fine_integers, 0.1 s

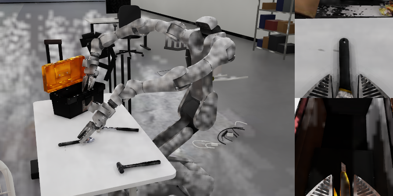R 270 -584 108, 40 27 -88, 56 -83 0, 32. L 478 -62 25, 70 -11 -70, -15 -99 0, 44. Base. Camera 907 1473 824, -45 -83 -34, -88 48 0
26986,-58414,10801,-27815,-8482,-7149,3225,47801,-6231,2452,28401,-2220,11845,4428,0,0,0

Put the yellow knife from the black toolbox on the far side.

27144,-58397,10799,-27807,-8468,-7193,3308,47793,-6227,2438,28390,-2204,11828,4546,-5,-5,-2
